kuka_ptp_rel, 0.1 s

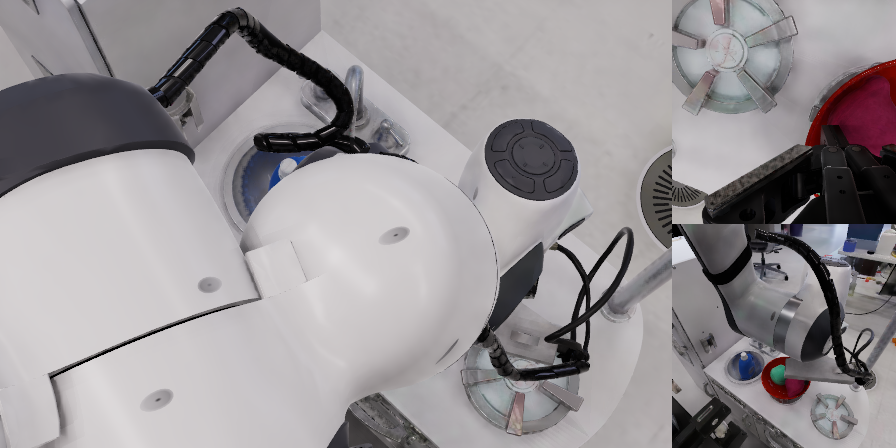R joints -21 76 9 -85 -26 159 -27, 601 -116 99, -1 -1 -100, -53 85 0, 0. Camera 322 -206 1036, 23 24 -94, 72 -69 0

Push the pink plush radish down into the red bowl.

PTP_REL {A1 -0.01, A2 0.06, A3 0.04, A4 0.12, A5 -0.04, A6 -0.06, A7 0.01}
